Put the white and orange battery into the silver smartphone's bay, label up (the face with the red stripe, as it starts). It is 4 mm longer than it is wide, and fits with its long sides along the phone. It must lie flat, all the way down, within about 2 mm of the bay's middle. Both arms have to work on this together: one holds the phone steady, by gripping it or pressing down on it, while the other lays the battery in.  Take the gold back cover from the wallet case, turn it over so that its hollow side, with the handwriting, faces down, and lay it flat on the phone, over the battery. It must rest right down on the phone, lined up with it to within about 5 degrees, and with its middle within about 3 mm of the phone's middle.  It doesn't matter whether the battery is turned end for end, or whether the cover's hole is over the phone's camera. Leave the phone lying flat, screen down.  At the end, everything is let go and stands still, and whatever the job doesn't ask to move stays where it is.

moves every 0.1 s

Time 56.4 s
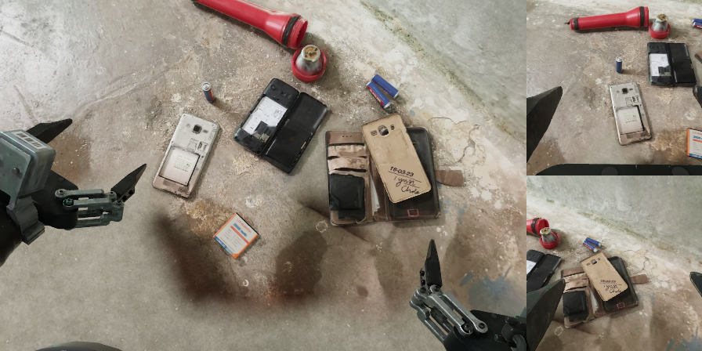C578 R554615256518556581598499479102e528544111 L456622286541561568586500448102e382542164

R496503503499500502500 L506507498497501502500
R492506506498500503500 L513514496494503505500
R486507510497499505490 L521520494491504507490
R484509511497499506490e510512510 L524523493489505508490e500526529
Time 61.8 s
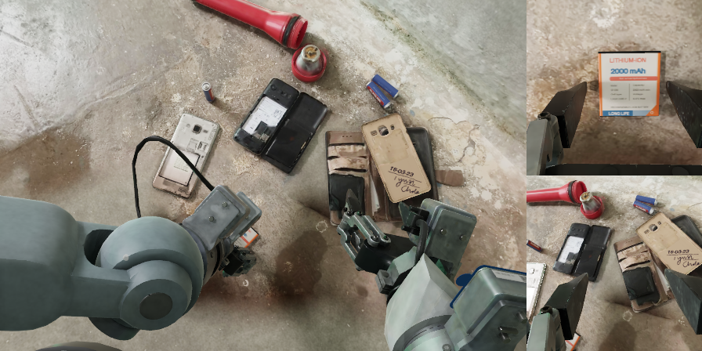C578 R532631271496573569595524480066e548560131 L486676263518597519572500430066e393562257

hold
hold
hold
L500500500500499499475
L500500500500499500475
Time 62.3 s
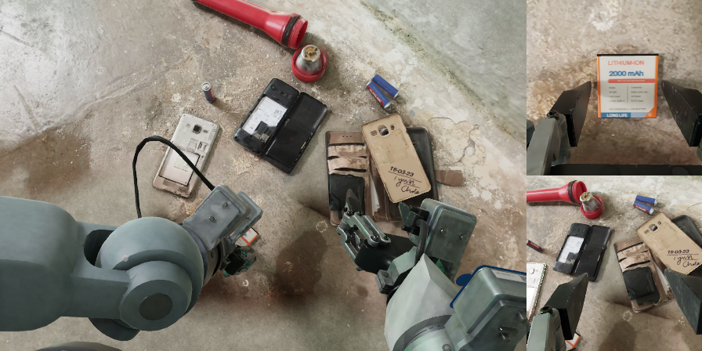C578 R532631271496573569595524480066e548560131 L487676263518596519572500431054e393562257

L499501499500500500482
L499501498500500500493
L499501498499500500493
L498501498499500500493
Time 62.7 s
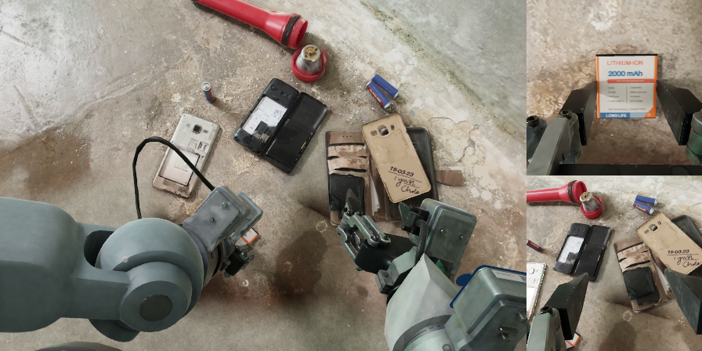C578 R532631271496573569595524480066e548561132 L487676263519596519572500431048e393562257

R490507506497500504489 L498493500
R481513512495500507489 L497485501
R475516517495499509479e504517528 L495481507501497500490
R474518517494499509485e510516532 L493482513502495499490
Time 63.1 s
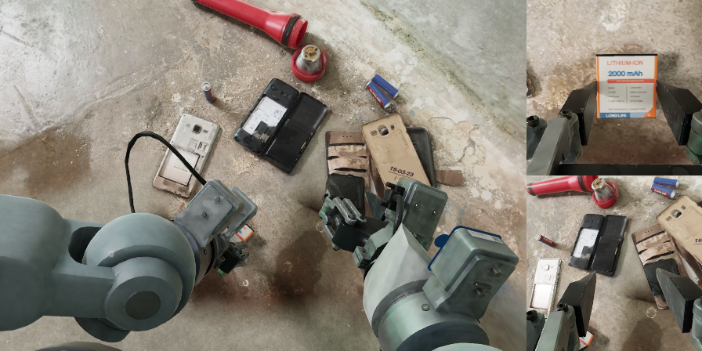C578 R524635275489576565592532478053e546565137 L485671263518596519573500432048e390561257

R476519518493498508490 L490484514501494499490
R484512512496499506500 L493491507500496500490e493493506
R484512512496500506486 L492496510501495499490e494494505
R478517513494499508486e510509529 L488498516502494499490
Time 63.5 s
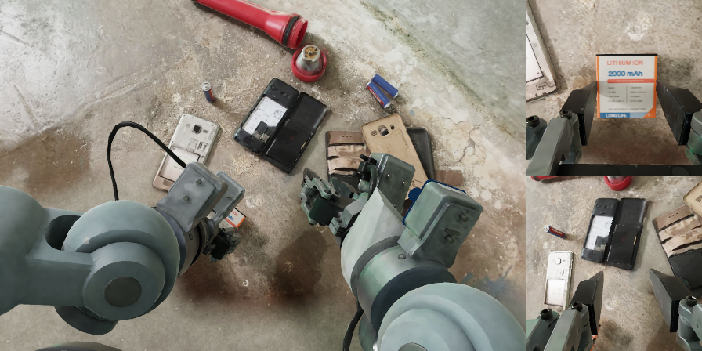C578 R514642281479579558588541477037e546570148 L481667269518596523578500438048e387558258

R474518519494499510490e514510537 L483499519502492499490
R488513511496499504500 L491499511500495499490
R484514510495499505486 L490500509500495500490
R476516514494499509486e506506531 L488500514501493499490
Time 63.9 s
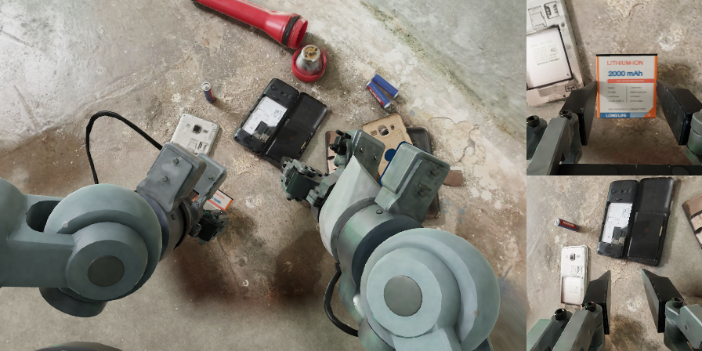C578 R508647286471580552585546475027e548573158 L478667274517595525583500444048e384556258

R474518519494499510490e509506538 L484501519502492499490
R489514511496499504500 L489501511501495500490
R485514510495499505490 L489501511500495500490
R476517513494499509490e504502533 L487500515501493499490
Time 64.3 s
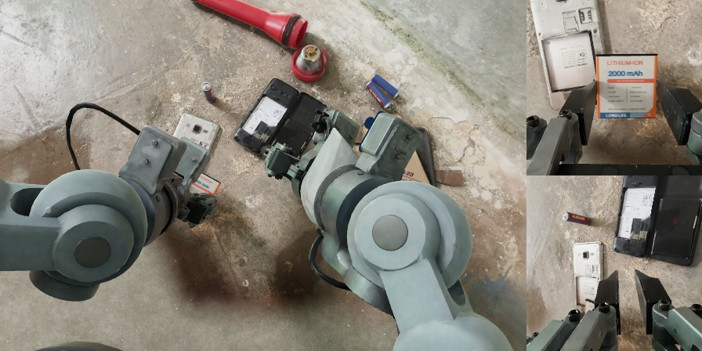C578 R497653292460580545578555472011e549575171 L472667281515595529588500452048e381554258

R473518518494499510493e507501541 L483500520502492499490
R488515510495499504500 L489501510500495499490
R486514509495499505495 L490504510500496500490e495501493
R480514511495499507495e504498530 L490505512501495500490e496502492
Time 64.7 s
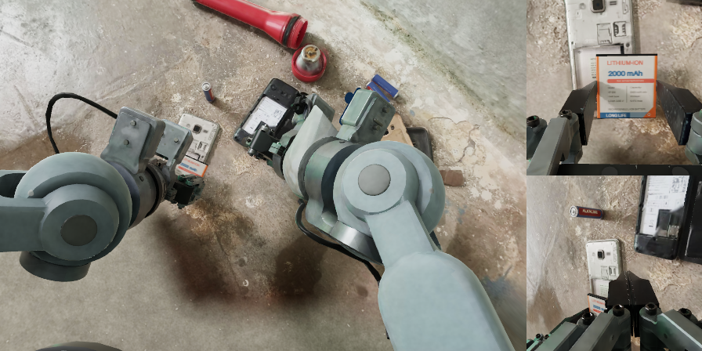C578 R489658298451578539572561468001e550576183 L468667286514594531591500459048e379553256

R482514512495499507500e507496533 L488506511501495500490
R489514509496499504500 L491505509500496499490
R491512507497500503500 L491504508500496500490
R489508505497500504500e507495520 L494505505
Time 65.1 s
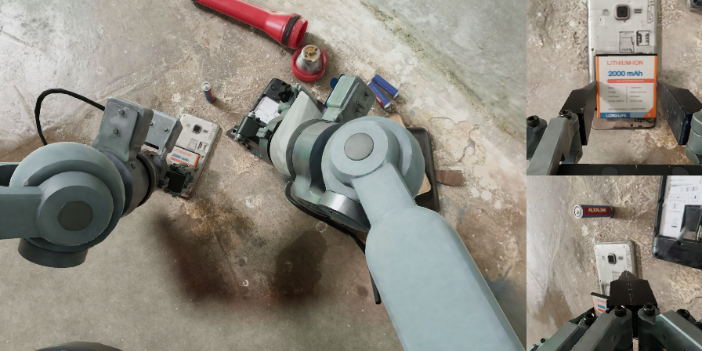C578 R484662301446576536569564466000e550575192 L465669290513594533593500464048e378553255

R492506504498499503500e513493520 L497506502
R498507504499499501500 L498506500
R496506502498500502500 L498505500
R494504502e507494515 L498506500
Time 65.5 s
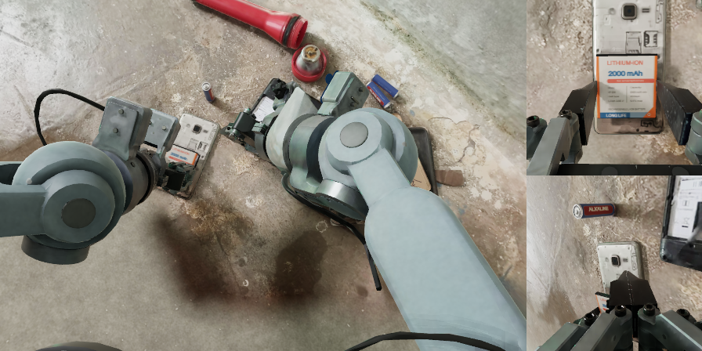C578 R481664303443575534566566464000e553573199 L464671291512594533594500465048e378554255

R494503504499499502500e511492518 L499506500
R497504503499498501500 L499506500
R500504501 L499503499
R498501499 L499502499
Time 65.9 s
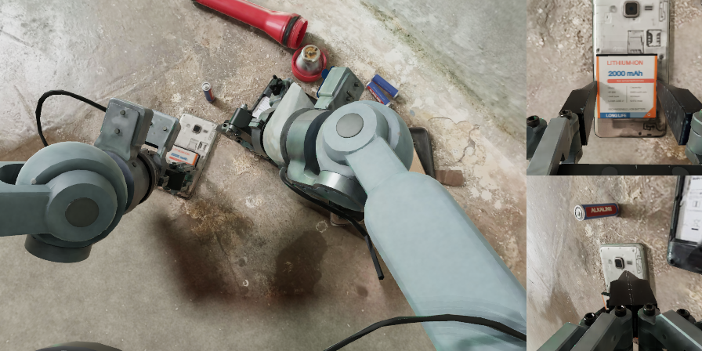C578 R480666304442575532565567464000e555571203 L464672291512594533594500465048e379554255

hold
Re504498503
Re504498503
hold
